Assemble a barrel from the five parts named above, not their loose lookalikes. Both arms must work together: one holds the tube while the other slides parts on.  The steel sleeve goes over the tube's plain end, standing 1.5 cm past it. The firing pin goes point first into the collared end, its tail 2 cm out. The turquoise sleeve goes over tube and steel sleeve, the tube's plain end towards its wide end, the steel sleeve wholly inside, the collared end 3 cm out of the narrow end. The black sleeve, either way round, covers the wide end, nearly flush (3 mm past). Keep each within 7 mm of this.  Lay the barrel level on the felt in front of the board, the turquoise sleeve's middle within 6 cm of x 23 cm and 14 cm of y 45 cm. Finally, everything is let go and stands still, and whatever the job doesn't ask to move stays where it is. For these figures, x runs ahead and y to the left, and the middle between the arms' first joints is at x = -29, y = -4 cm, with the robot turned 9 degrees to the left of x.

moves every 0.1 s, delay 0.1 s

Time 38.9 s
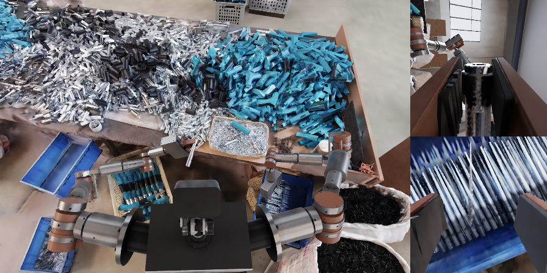C560 R600840348521594473433494426050e652737360 L491752389591459502459409509017e357766351

R510502499
R503500500
hold
hold
R498503501503500503477
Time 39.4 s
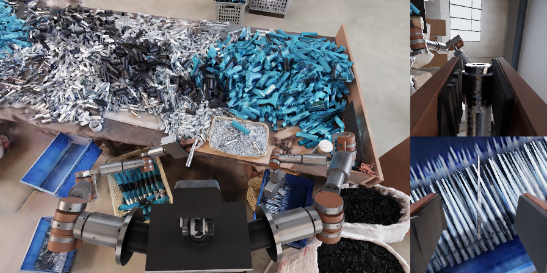C560 R602841348521594473433494426050e657735357 L491752389591459502459409509017e357766351

R497507502506500506477
R495513504512501512494
R492517506517501518500
R495518504515500516500e524490480
R497518502512500513500e515494486
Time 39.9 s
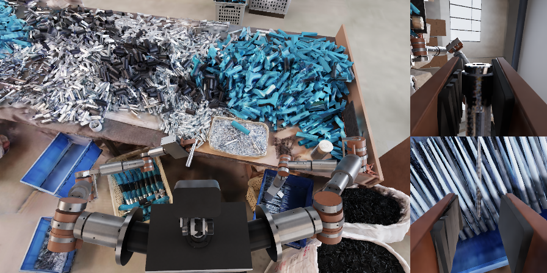C560 R598848351497600496434495425027e664734350 L491752389591459502459409509017e357766351

R499517501507500507500
R501517499502501502500
R499513500
R499510499e493501508
R499506500e493498510
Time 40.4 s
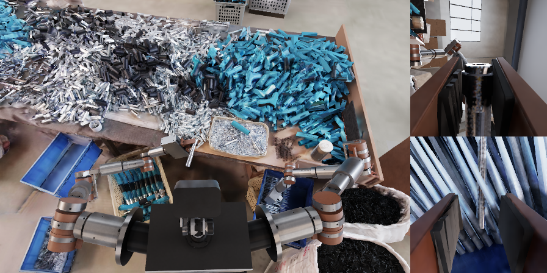C560 R597856351490599502434495425027e666734348 L491752389591459502459409509017e357766351

R500503501
hold
hold
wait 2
R499500501500500500491
R498501501500500500491
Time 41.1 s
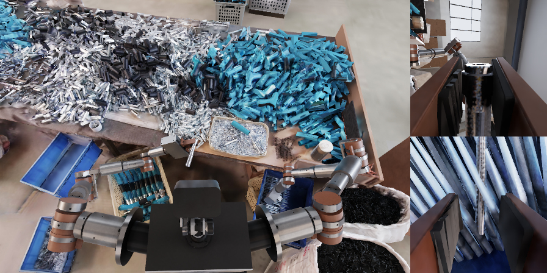C560 R597856351490599502434495425021e665734350 L491752389591459502459409509017e357766351

R498501501
R498501501
Re494496508
R499501500e494495509
R499501502
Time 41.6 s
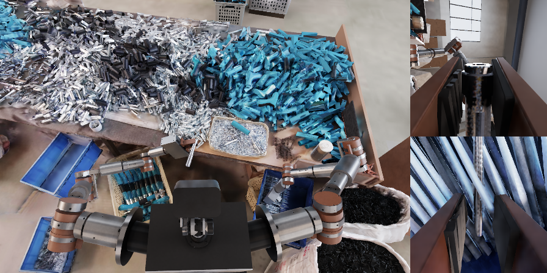C560 R596857352490599502434495425018e663734351 L491752389591459502459409509017e357766351

hold
R500501500
R500500500
hold
R500499500
R501499500
hold
R500500500500500500482
R500500500500500500482
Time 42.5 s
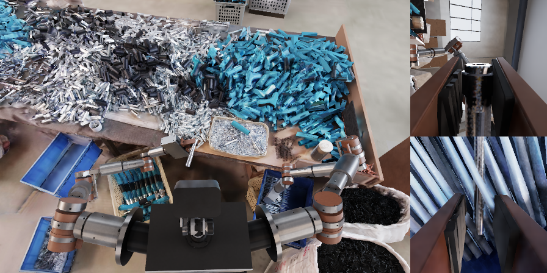C560 R596857352490599502434495425009e662733352 L491752389591459502459409509017e357766351

R500500500500500500492
R500501500500500500492
R500501500500500500492e496496506
Re496495507
R501499500
R500498500
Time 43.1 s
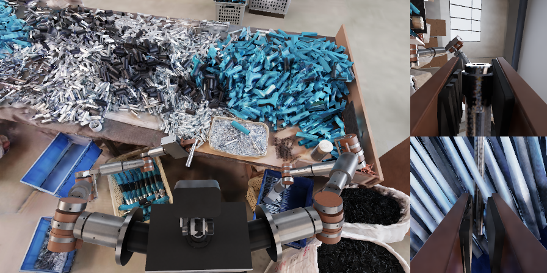C560 R596857352490599502434495425009e662732354 L491752389591459502459409509017e357766351

R501493500
R502487500
R503480499497500496492
R505474497493499492492e491481516
R504472497488499487492e477482527
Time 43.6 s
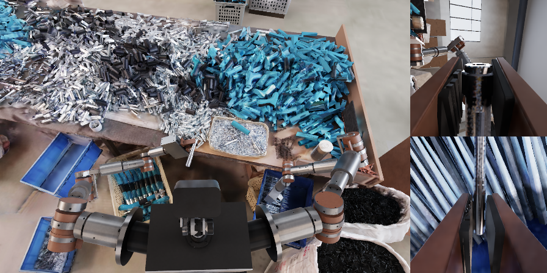C560 R598849350496600497433495426009e659728357 L491752389591459502459409509017e357766351

R503472497484498482492
R489474500486498485492
R477478502489499488492
R463482505494500493492
R448484508
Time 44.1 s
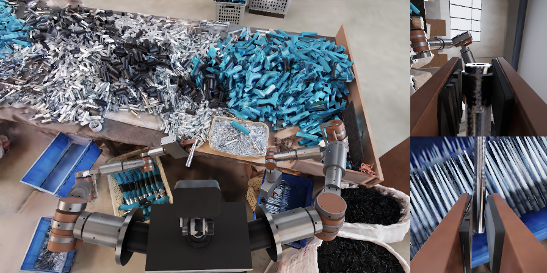C560 R594838349521594475433495426009e643725369 L491752389591459502459409509017e357766351

R443482509501503501492
R443480509502505502492
R442478509502507504492
R443477509502508504492e472506506
R443475510502509504492e471507505
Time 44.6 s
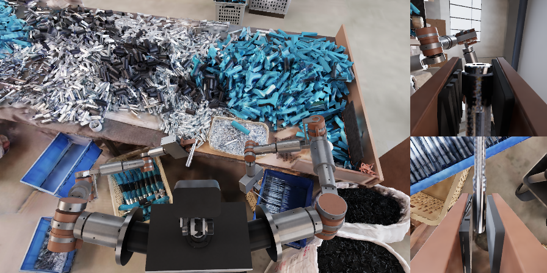C560 R561825354515596475426495433009e622726377 L491752389591459502459409509017e357766351

R443474509502510504492
R451468512503511504492
R458461516504512505492
R468454521504515506492
R475449524505517507492e507484503
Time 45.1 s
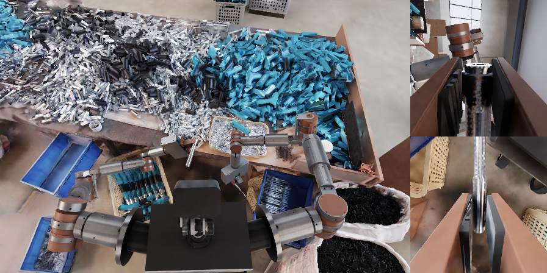C560 R539810360503597478414491450009e612723379 L491752389591459502459409509017e357766351

R479448528505516507492e508485502
R479450530504516507492
R481454537504515506492
R483458543504514505492
R484461547504513505492
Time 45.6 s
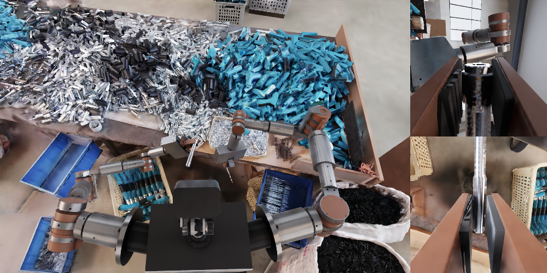C560 R526782379486598488404483478009e613713381 L491752389591459502459409509017e357766351

R485462549504513505492
R486463550503513505492e490492502
R485463551503512505492e486493502
R484464549503512505492
R485464549503513504492
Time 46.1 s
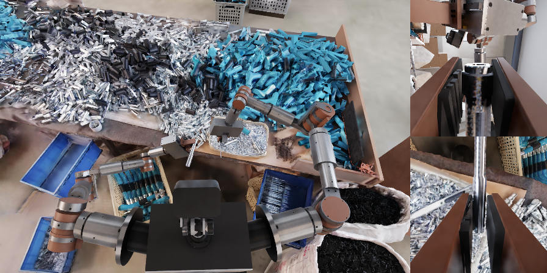C560 R519763405475597498403475501009e607706382 L491752389591459502459409509017e357766351

R479467545504513504492
R473471541504512505492
R466480528503511505492e466495499
R462488518503510504492
R470494504502506503492
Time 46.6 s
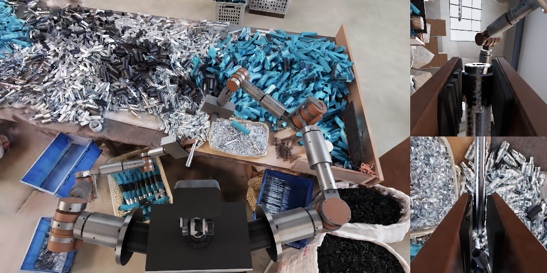C560 R503750424468594510408467520009e595700382 L491752389591459502459409509017e357766351

R481498494501503501492
R490499492
R496500494
R499500497
hold
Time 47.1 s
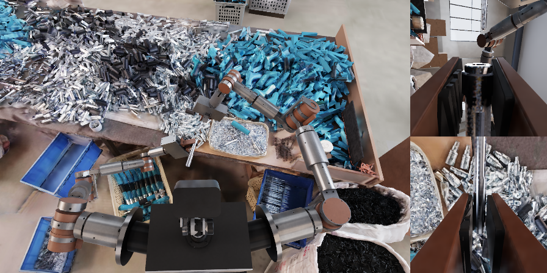C560 R498750421468594512409466523009e590700381 L491752389591459502459409509017e357766351

hold
hold
R499502497
R497503495499501500492
R497503493
R497503491
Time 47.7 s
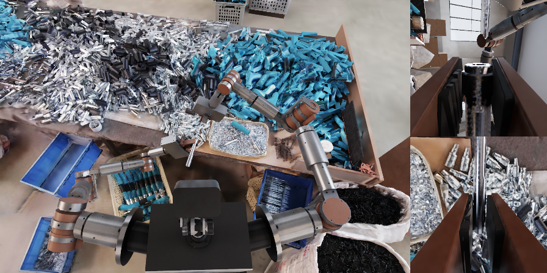C560 R497750420468594512409466524009e590700381 L491752389591459502459409509017e357766351

R496502486
R496500482
R495498480
R495498477
R495499478
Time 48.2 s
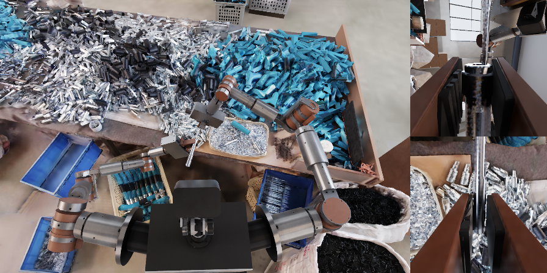C560 R495751411468594512409466523009e590700381 L491752389591459502459409508017e357766351

R495499479
R496500485
R497501491e498506500
R496501496e497506500
R495502499
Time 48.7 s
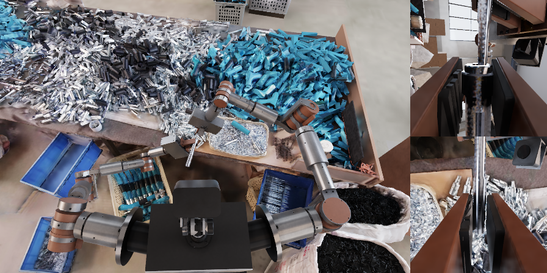C560 R493751403468594512409466524009e590701381 L491752389591459502459409508017e357766351

R499502499
R502502499
R503502499
R503502499
R499502500
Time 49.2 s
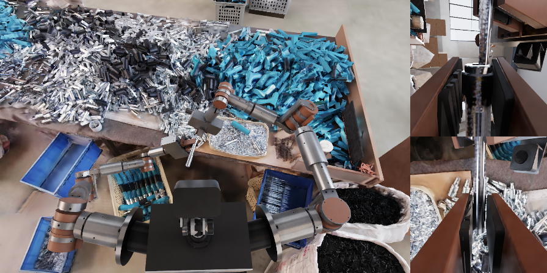C560 R493751403468594512409466523009e590702381 L491752389591459502459409509017e357766351

R496502500
R498499500
R499497499
R500497498
R501497498
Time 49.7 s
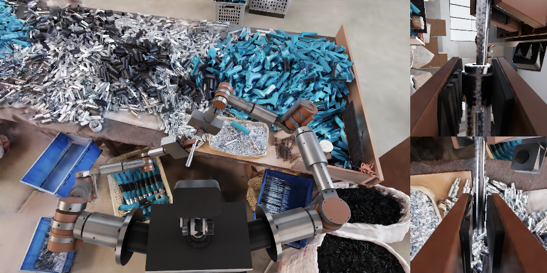C560 R492752403468594512409466524009e590702381 L491752389591459502459409509017e357766351

R500499497
R499501496
R499501498
hold
hold
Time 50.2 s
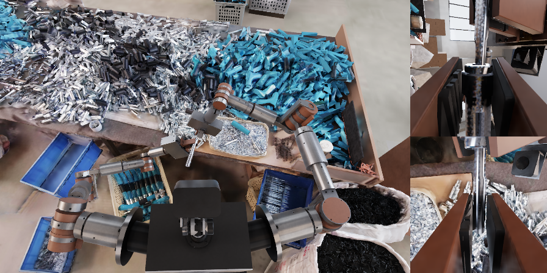C560 R492751401468594512409466524009e590702381 L491752389591459502459409509017e357766351

hold
R500500500500500500514
R500500500500500500508
hold
hold
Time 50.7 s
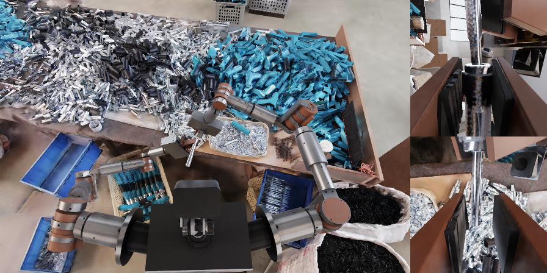C560 R492751401468594512409466524016e590702381 L491752389591459502459409509017e357766351

hold
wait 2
R502499505
R503499511
R505500519
R507500525
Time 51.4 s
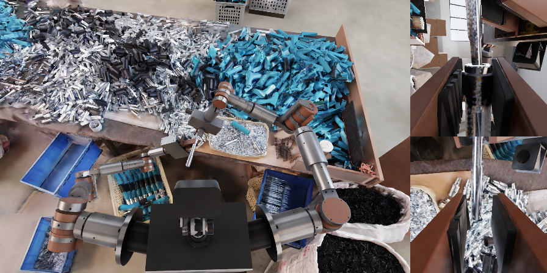C560 R493752405469594512409467523016e590702381 L491752389591459502459409509017e357766351

R505501518
R502504509
R499505502500500500484
R498505497500500500484
R497503490
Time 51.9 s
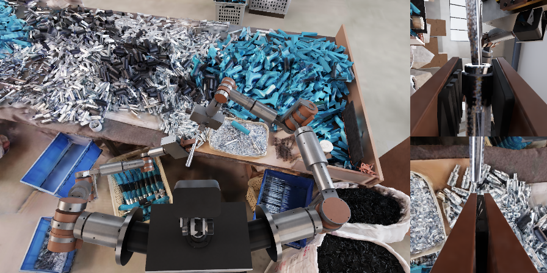C560 R494752410468594512409466524000e590702381 L491752389591459502459409509017e357766351

R496501484
R495501482
R495501482
R496501486
R497501490e498507500
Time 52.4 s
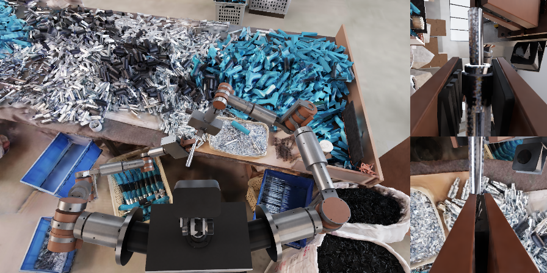C560 R492753402468594512409466524000e589703381 L491752389591459502459409509017e357766351

R498500495e498506500
R499500498
hold
hold
R501499502
